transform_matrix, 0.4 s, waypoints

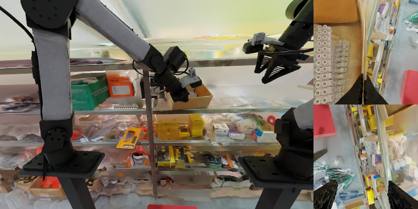R 183 -313 531, 36 21 -91, 93 -19 33, 67. L 273 -82 413, 44 -55 -71, -90 -25 -36, 3. Camera -245 1 598, 93 9 -37, 8 -100 -4
right matrix: 0.104 0.926 0.364 0.183 0.958 -0.191 0.212 -0.313 0.266 0.326 -0.907 0.531; gripper: 0.067
left matrix: -0.019 -0.896 0.444 0.273 -0.798 -0.254 -0.546 -0.082 0.602 -0.364 -0.710 0.413; gripper: 0.003

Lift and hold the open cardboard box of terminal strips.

right matrix: 0.095 0.946 0.309 0.171 0.953 -0.176 0.246 -0.314 0.287 0.271 -0.919 0.534; gripper: 0.068
left matrix: -0.051 -0.871 0.489 0.259 -0.802 -0.256 -0.540 -0.083 0.595 -0.420 -0.685 0.443; gripper: 0.000
